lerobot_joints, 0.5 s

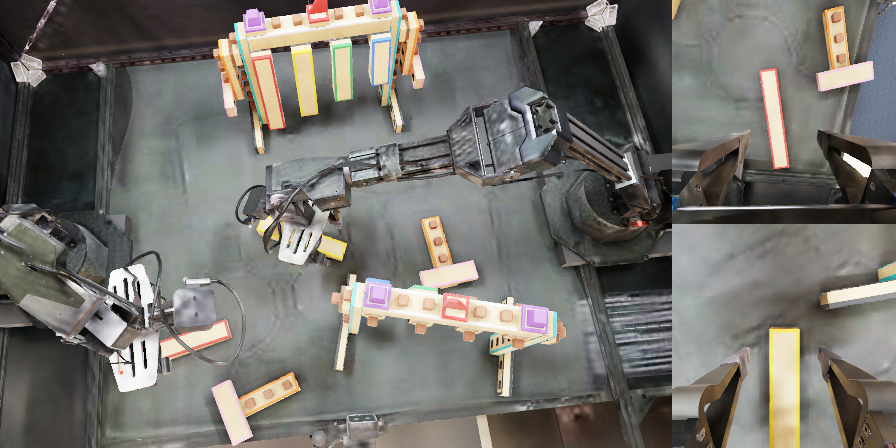R joints -2 45 -30 6 90 21, -9 18 40, -12 -26 -96, -91 42 0, 63. L joints -40 -19 36 3 68 -48, -160 267 169, -3 -14 -99, -99 -11 5, 63. Camera -273 25 910, 32 -2 -95, -11 -99 -1
{"right_j1.pos": -1.7, "right_j2.pos": 45.3, "right_j3.pos": -30.0, "right_j4.pos": 6.1, "right_j5.pos": 89.7, "right_j6.pos": 21.4, "right_grip.pos": 99, "left_j1.pos": -39.7, "left_j2.pos": -18.7, "left_j3.pos": 35.6, "left_j4.pos": 3.0, "left_j5.pos": 67.9, "left_j6.pos": -48.4, "left_grip.pos": 99}

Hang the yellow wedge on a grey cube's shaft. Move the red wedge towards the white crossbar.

{"right_j1.pos": -1.7, "right_j2.pos": 44.2, "right_j3.pos": -29.9, "right_j4.pos": 5.3, "right_j5.pos": 89.1, "right_j6.pos": 21.5, "right_grip.pos": 100, "left_j1.pos": -45.4, "left_j2.pos": -12.0, "left_j3.pos": 51.8, "left_j4.pos": -1.9, "left_j5.pos": 51.6, "left_j6.pos": -57.1, "left_grip.pos": 100}
